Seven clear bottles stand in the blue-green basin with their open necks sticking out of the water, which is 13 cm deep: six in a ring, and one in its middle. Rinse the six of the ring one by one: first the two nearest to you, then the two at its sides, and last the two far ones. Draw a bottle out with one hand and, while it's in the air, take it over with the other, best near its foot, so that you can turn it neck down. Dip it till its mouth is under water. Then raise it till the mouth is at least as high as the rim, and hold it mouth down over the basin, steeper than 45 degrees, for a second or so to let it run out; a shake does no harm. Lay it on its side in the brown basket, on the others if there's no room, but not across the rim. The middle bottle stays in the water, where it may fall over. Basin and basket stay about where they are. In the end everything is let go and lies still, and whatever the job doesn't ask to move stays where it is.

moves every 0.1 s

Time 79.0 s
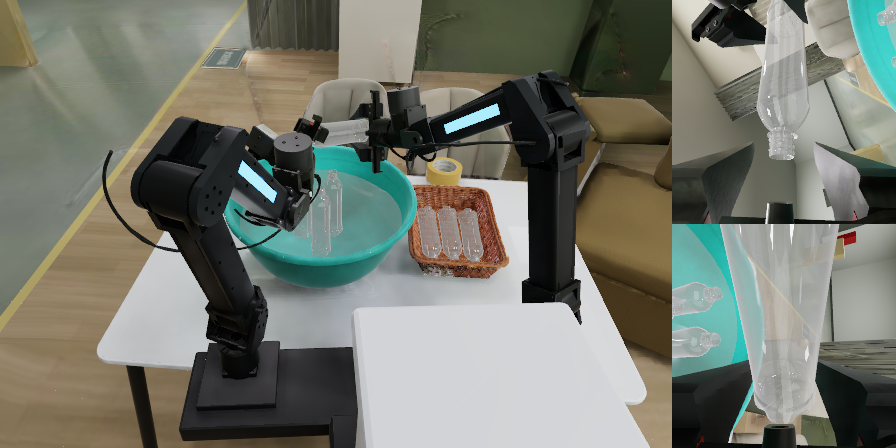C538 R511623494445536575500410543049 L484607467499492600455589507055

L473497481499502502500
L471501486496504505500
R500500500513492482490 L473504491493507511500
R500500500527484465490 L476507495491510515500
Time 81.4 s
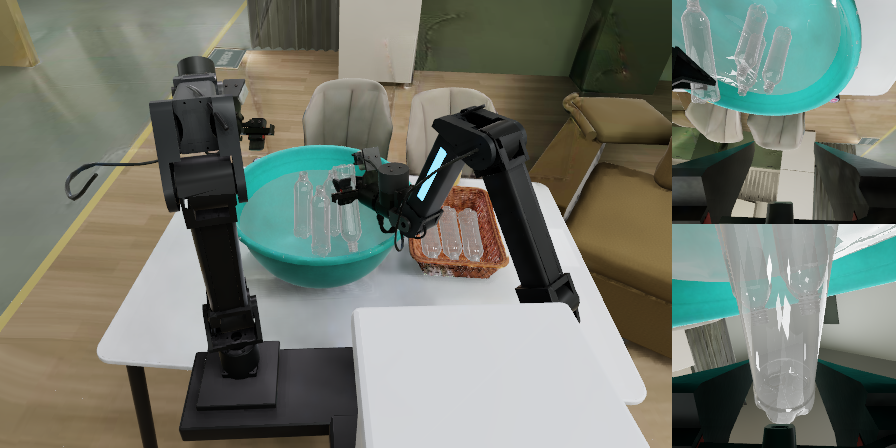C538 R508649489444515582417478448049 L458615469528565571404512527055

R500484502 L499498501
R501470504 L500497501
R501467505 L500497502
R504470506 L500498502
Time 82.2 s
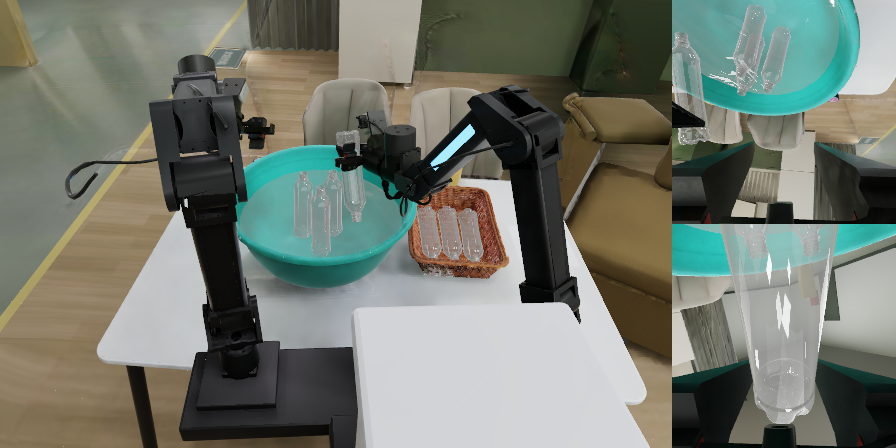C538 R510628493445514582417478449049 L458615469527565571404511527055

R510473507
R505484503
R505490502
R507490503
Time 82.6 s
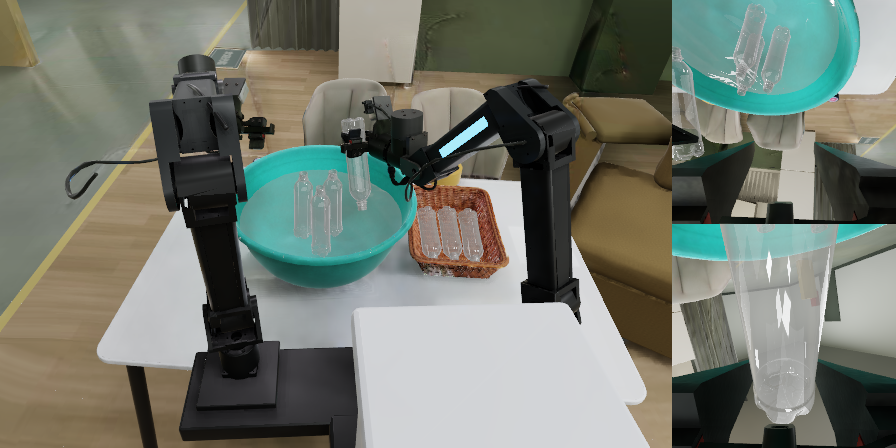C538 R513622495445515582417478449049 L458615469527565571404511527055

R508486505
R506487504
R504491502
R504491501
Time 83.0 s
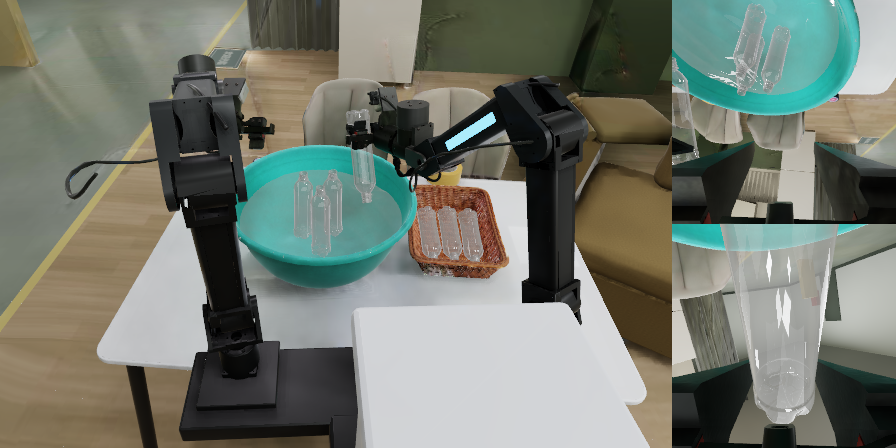C538 R515618497445515582417478449049 L458615469527565571404511527055

R504491502
R504491502
R504491502
R503493501
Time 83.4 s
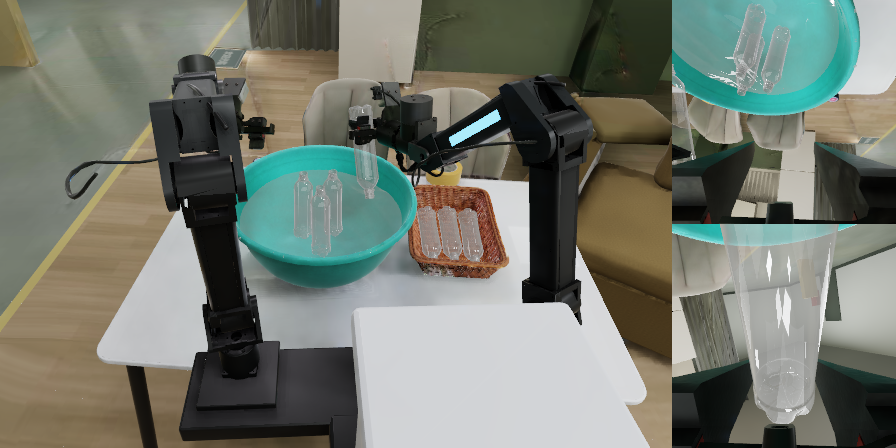C538 R516616498445515582417478449049 L458615469527565571404511527055

R501495500
R500497499
R500497499
R500497499
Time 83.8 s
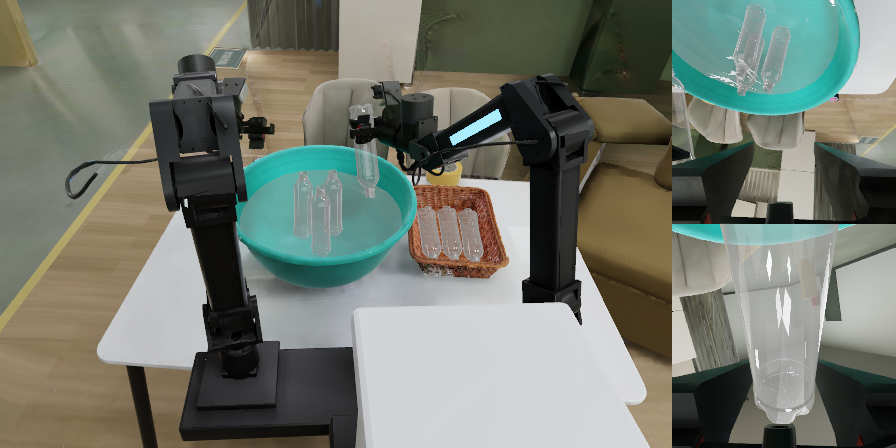C538 R517615498445515582417478449049 L458615469527565571404511527055

R500497499
R500498500
hold
hold
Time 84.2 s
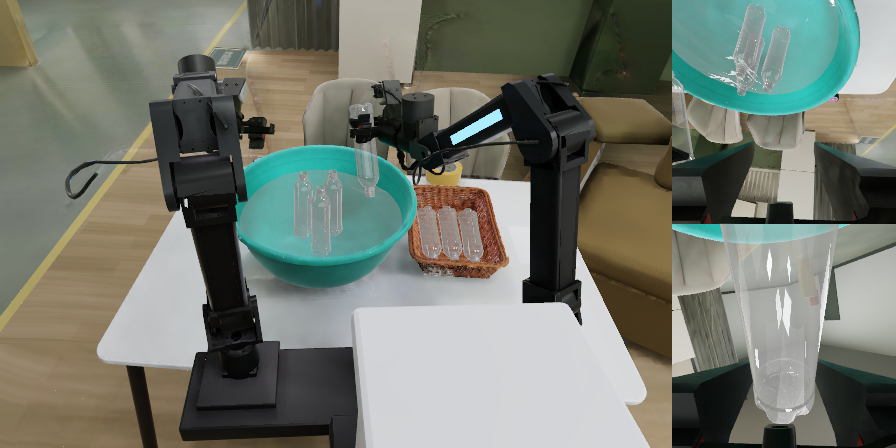C538 R517615498445515582417478448049 L458615469527565571404511527055

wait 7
L510501510
L520503520
R514504504498501498490 L521504521
R529507507496503497490 L516503518
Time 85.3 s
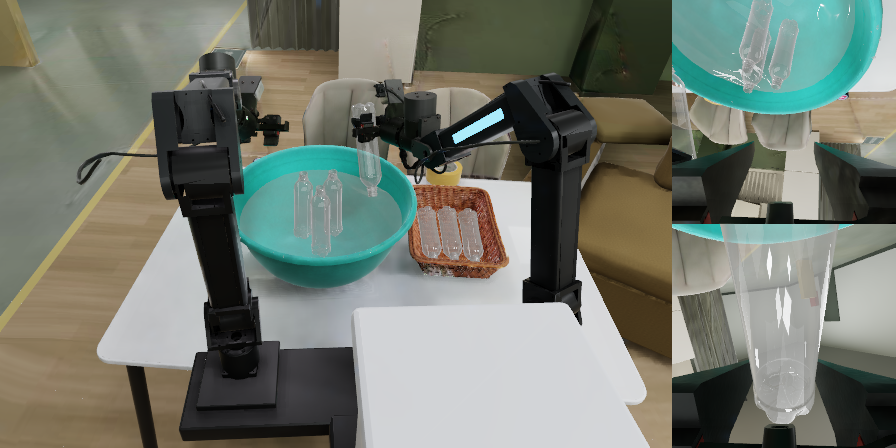C538 R520615498445516582417478449049 L465616475528565571405511528055

R537511509495504496490 L513503517500497501500
R536514508491505494490 L515504519500497501500
R534516507487506492490 L517505520
R527513506489506493490 L514504516499498501500
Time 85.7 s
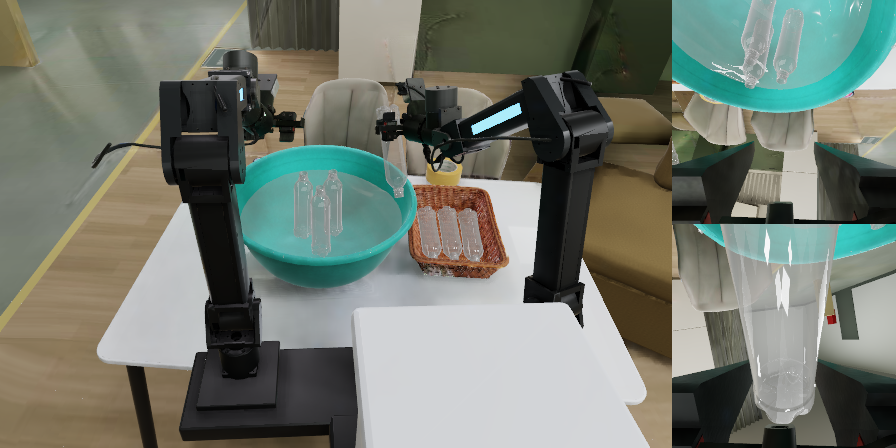C538 R534619502453529583412479458049 L471617482526566571404509527055

R528514506488507492490 L514505516499497501500
R532516507487508491490 L516507519499497501500
R528513506489507492490 L513507515
R528515505489507492490 L512508515500498501500
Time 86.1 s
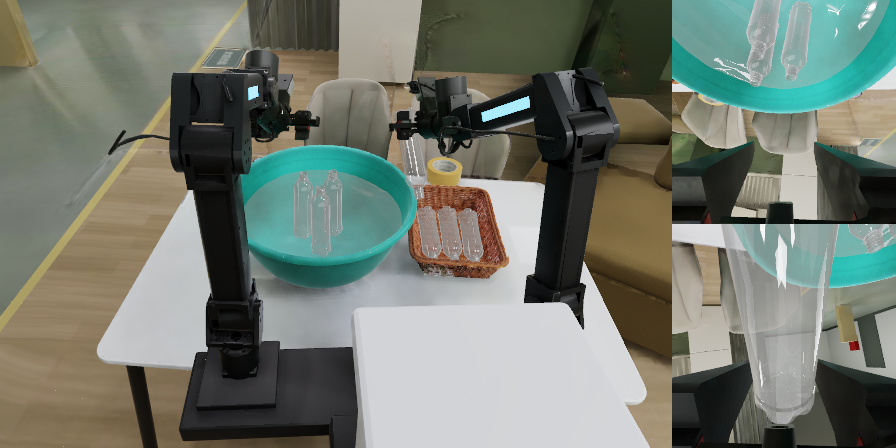C538 R544622504464545582407482469049 L478620488525567570404508526055

R530517506487508492490 L514508518500497502500
R528517506488507493490 L513508516
R529520505488507492490 L513509515
R530521505487508491490 L514510518500497501500
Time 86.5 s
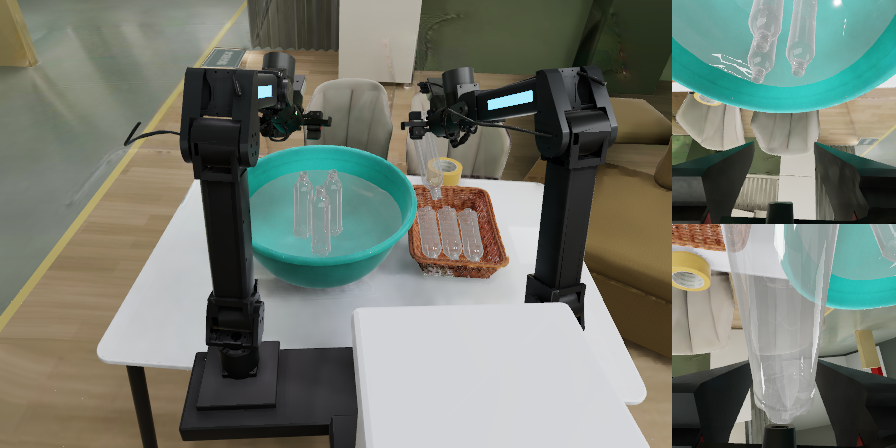C538 R555627507475559577403487479049 L483623494522567571403507524055

R527518504489507492490 L512510515
R528520504488507491490 L513511514499498501500
R530521506486508491490 L513513517499497501500
R527519504488507492490 L511512514
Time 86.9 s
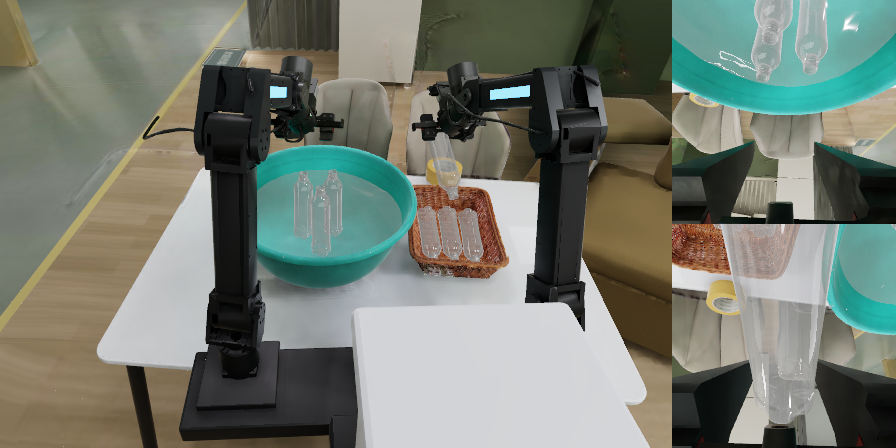C538 R566632510489571569401495489049 L489627500521568570403506523055

R527522502487507492490 L512514513499498501500
R529524504486508491490 L513515516500498502500
R526521502488507492490 L509515513500497502500
R527524500488508491490 L509515511
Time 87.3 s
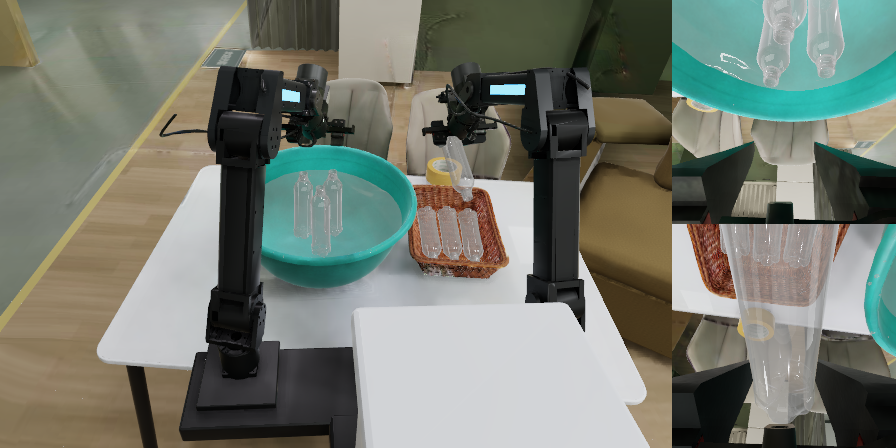C538 R575638511501581559400503498049 L494633505519569570403504522055

R527525503487508491490 L509514513500497501500
R524523502488507492490 L506512510
R526525500487508492490 L506512507499498502500
R526527501486509491490 L505510507
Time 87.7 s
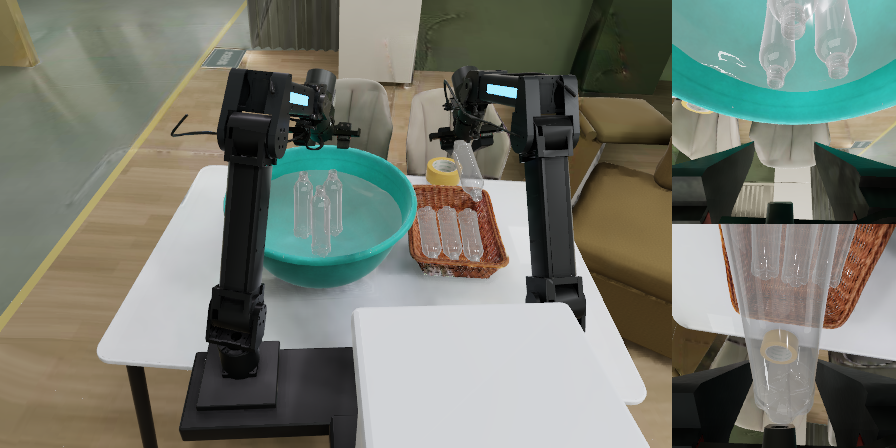C538 R584645514514588546401513506049 L497637508517569570402503521055

R523525499488508492490 L503510505
R523528497489507493490 L501509504499497501500
R523530500490507493490 L501507504499497502500
R524532500490507493490 L501507503499497502500
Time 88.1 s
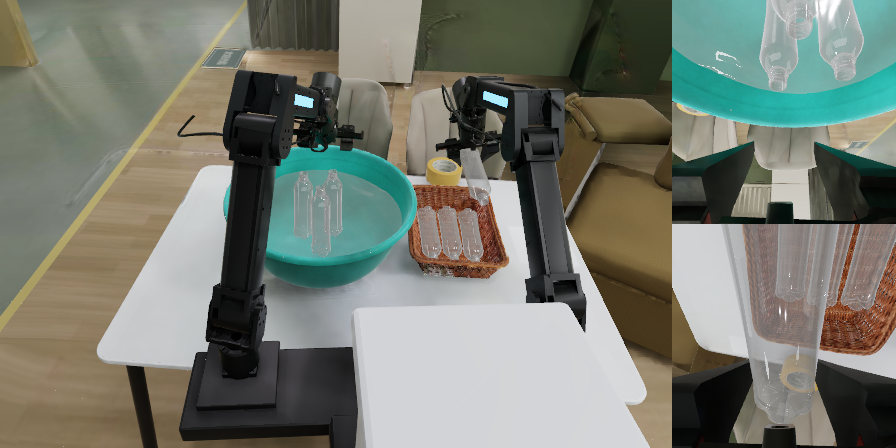C538 R592655515524591534403522511049 L499639510515569571402501519055

R523536498492505495490 L501508502
R521536499495503497490 L500508501
R520537501498501498490 L500508501
R517539501 L500508502
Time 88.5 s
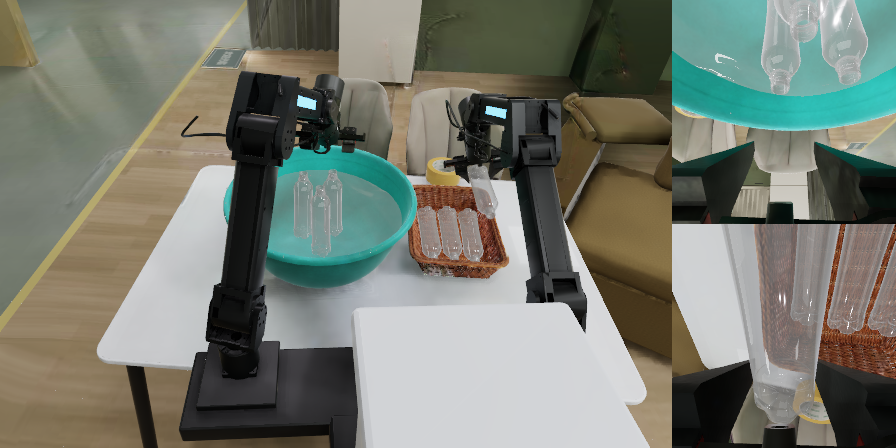C538 R600667515528592528404525513049 L499641511514570570402501518055

R514540502 L500508502
R512538502 L500507502
R507526500 L500505502
R505522499 L500505502
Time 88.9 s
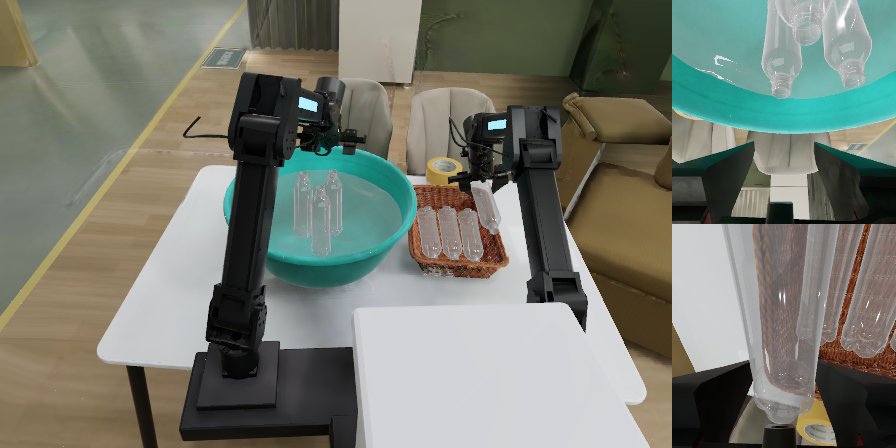C538 R604678516528592528404526513049 L500642511514570570402501518055

R504522499 L500505502
R504525498 L500506501
R505522497 L500505501
R503517498 L500505501
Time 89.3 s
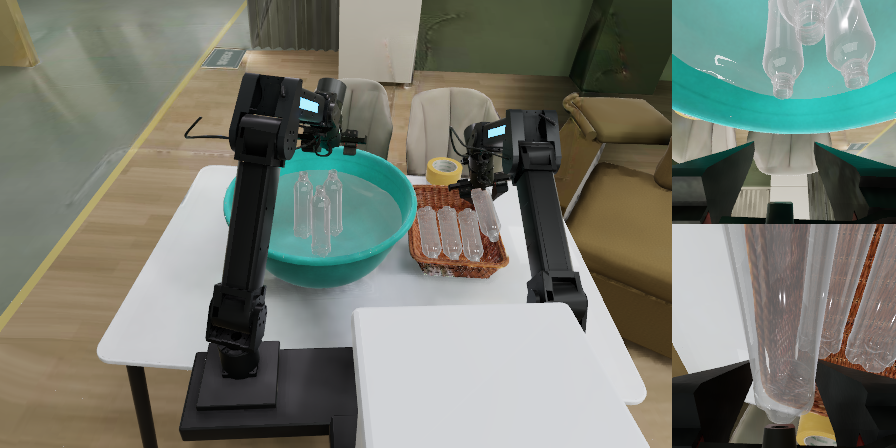C538 R605684516528592529404526513049 L500643512514570570402501518055

R502515497 L500506501
R502514497 L500506502
R502514497 L500505502
R503514497 L499505502
